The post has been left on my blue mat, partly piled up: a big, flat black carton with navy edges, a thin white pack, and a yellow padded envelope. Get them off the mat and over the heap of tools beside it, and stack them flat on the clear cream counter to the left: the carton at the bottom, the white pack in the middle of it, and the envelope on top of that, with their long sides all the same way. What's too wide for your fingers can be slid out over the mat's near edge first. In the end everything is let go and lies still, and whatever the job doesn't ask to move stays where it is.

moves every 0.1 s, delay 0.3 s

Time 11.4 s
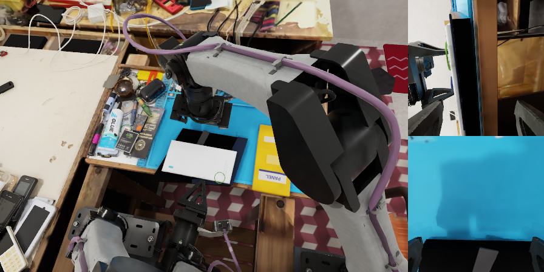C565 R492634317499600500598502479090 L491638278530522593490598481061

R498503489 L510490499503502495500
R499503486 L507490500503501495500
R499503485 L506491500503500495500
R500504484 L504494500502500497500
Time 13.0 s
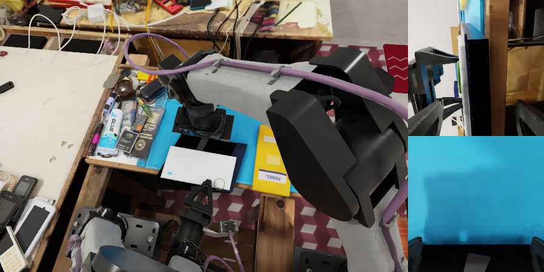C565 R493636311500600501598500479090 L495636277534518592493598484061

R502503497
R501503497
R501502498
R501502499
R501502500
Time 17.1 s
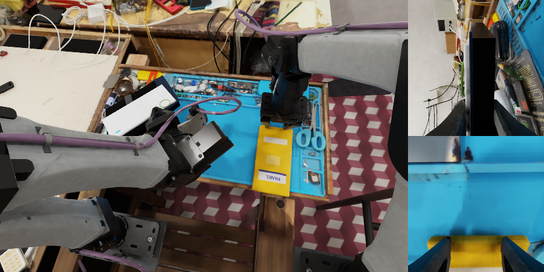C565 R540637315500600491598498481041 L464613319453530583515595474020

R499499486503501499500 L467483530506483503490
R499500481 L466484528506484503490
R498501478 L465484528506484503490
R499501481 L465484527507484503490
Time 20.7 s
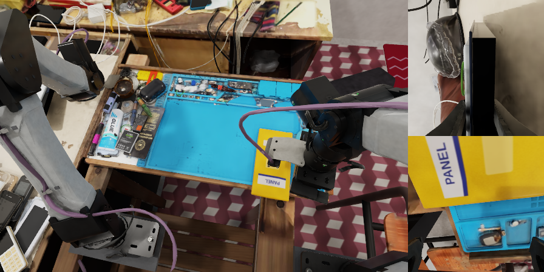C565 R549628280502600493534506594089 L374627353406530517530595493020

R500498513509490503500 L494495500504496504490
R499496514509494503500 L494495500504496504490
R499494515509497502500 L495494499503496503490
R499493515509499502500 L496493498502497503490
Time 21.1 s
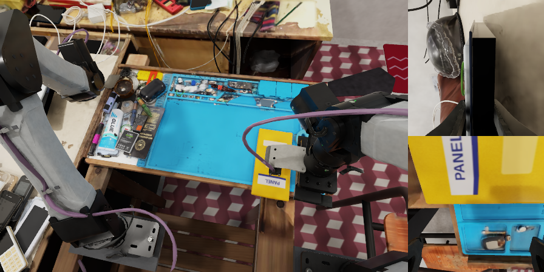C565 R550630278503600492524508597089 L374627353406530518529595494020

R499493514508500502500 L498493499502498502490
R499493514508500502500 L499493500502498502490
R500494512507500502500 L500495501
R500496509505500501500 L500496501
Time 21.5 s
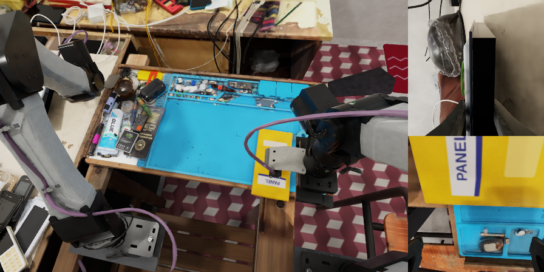C565 R550630279502600493520507598089 L373627353405528516528596496020

R501499505 L501497502
L501498501
L501499501
L501499501
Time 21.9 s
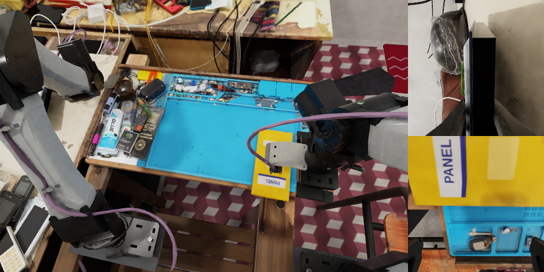C565 R549629282500600499519501598089 L372626353405526515526596497020

L501499501
L501499501
hold
R501505505499501500485 L501504501
R502509511499501500485 L500510501
R503513517499501500476 L499510501499501498516
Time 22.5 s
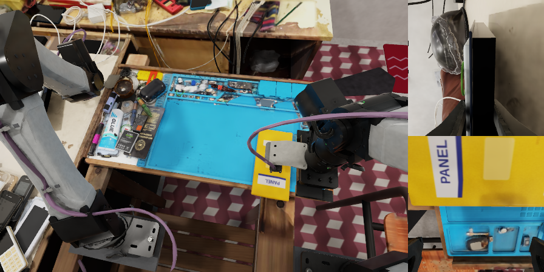C565 R550629282500600500519500598089 L372626353405526515526596497020

R502514521500500500484 L497511501497501496516
R500513521502500501490 L497510501495501493531
R498514517503499501500 L497511500494501491517
R497512512 L500512498494502485509
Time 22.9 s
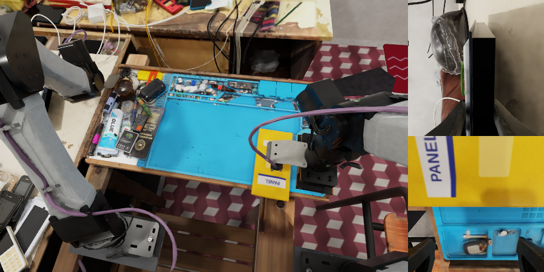C565 R551632284501600497521503598063 L372626353405526515526597498027

R497511507 L503512497494502479500
R498508503 L510509495495502479500
R499506500 L518506494497502482500
R497505500 L526509492497502486500
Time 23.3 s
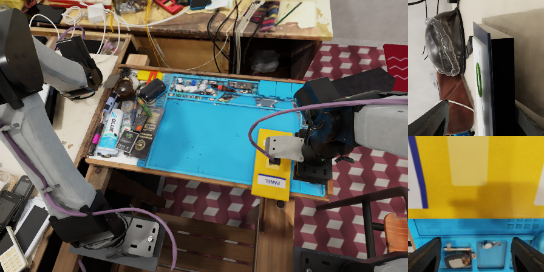C565 R551635288501600499521500598058 L372628354406532513531595494051

R494505500 L531512491497502489500
R490504501 L532497492497502493500
R487502503499498500500 L530480492498502496500
R486500504 L522472490499501499500
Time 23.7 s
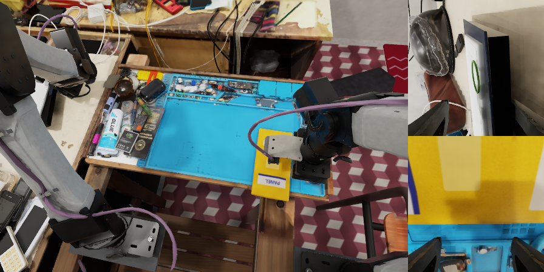C565 R551636289500600500521499598058 L374627353410543512542590493051

R479498509501496500500 L518478486
R472498512501494500500 L517491482495499499500
R465498513500491500500 L517505479492500497500
R463499512500490501500 L517509479492500497500
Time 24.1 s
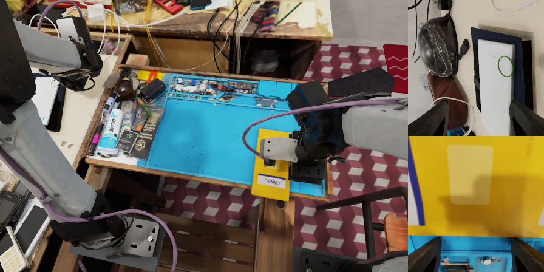C565 R549638288501600499517501598058 L381619355411542516542590496051

R463498509499490501500 L516509480493500496500
R463499506499491500500 L515507482494500496500
R462499503499493500500 L515507482495501496500
R461499501499496500500 L515507481495501497500
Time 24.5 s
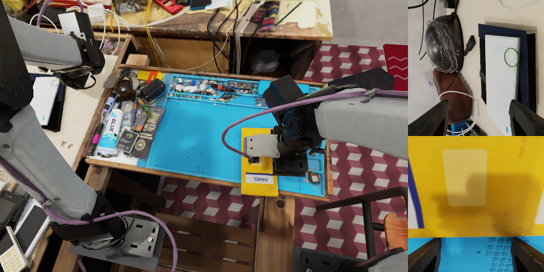C565 R538637293501600501505499600058 L385616353410542515541591495051

R462499499 L515508481494501497500
R462499498 L515508482494501497500
R462500497498503500500 L515507483495500497500
R462500497498504500500 L515507482495500497500
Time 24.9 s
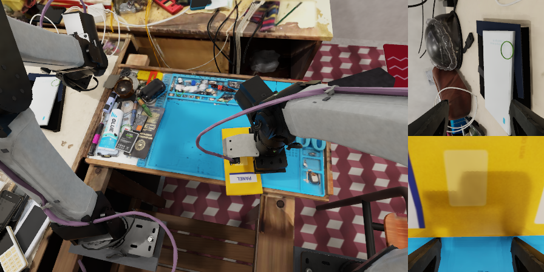C565 R528637294501600501496499600058 L388615351411542515542591495051

R462500497498504500500 L515507481495500497500
R462501496498504500500 L514507480494500497500
R462501494498507500500 L514507480494501497500
R461502493498510500500 L514507481494501497500
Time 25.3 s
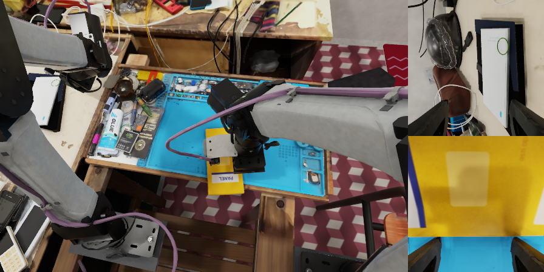C565 R516637295501600502495499600058 L391615350411542516542591495051

R460503492498513501500 L514507481494501497500
R462504492498515501500 L513507481494500497500
R471504492498513501500 L511508482494500497500
R474504494498511501500 L511508481494500497500
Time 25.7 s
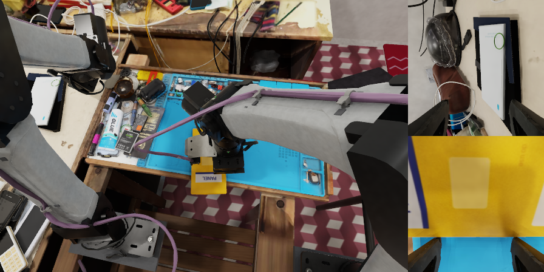C565 R506636294502600501499499600058 L394614348411542517542591495051

R476504495498509501500 L511509481494500497500
R478505496498506501500 L510508482494501497500
R483505496498504502500 L511508482494501498500
R487505496498503502500 L511507481493501498500
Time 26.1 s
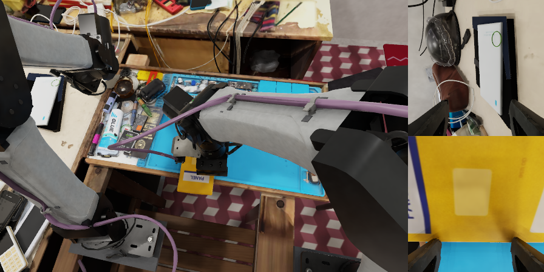C565 R499636293503600501509499600058 L396613347411543517542590495051

R489505496498502502500 L510508482493500498500
R489505496498502502500 L510507482493500497500
R489504496 L510507481494500497500
R489504496 L509506482494500498500
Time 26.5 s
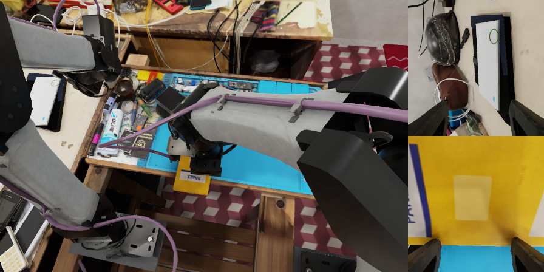C565 R496636293503600501512499599058 L398613346411543518543590495051

R490504496 L510506482494500498500
R491504496 L510508481493500498500
R493504497 L509508480493500498500
R493504497 L507508481493500498500
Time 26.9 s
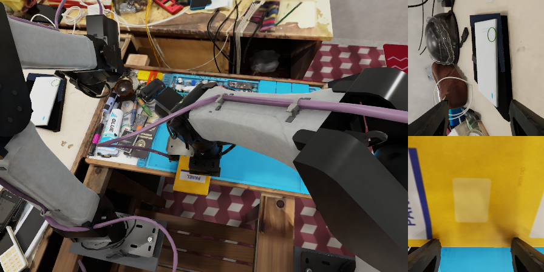C565 R496636293503600500514499599058 L400613345412543518543590495051

R494503497 L505508482494500498500
R494503497 L504508484494500498500
R494503497 L503508484493500498500
R495503497 L503508485494500498500
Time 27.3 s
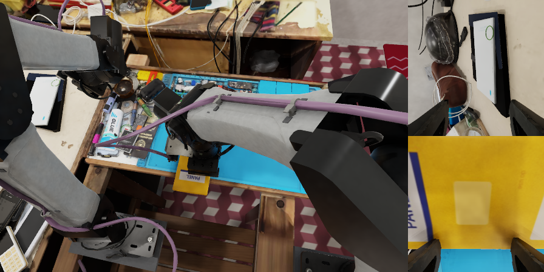C565 R495636293503600500515499599058 L402613344412543518543590495051

R495503497 L504507486494500498500
R495503498 L503507487494500498500
R495503498 L503506492495501498500
R495503498 L501505495497501499500
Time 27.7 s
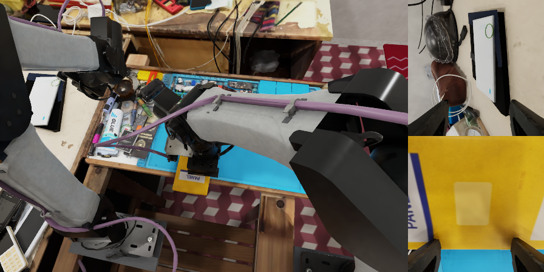C565 R495636293503600500515499599058 L402613343412544518543590494051

R495503498 L501503498
R495503498 L501502500
R496503498 L501501502
R496503498 L501501502
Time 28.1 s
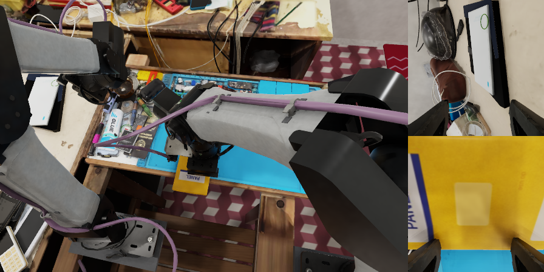C565 R495636293503600500515500599058 L403614340412545516544590490051

R496503498 L501501502
R496503498
R496503498
R496503498
